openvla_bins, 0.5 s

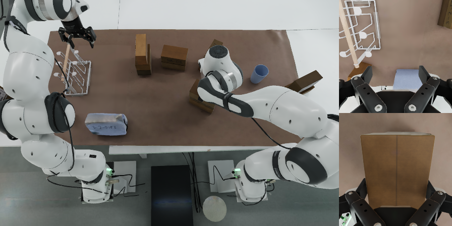R 186 -102 1108, 1 37 93, 49 -81 32, 88. L -409 -311 1010, 1 52 86, 100 -2 0, 88. Camera 1135, -1 -37 -93

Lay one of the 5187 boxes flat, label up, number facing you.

128 128 127 128 128 128 255 128 128 128 128 128 128 254
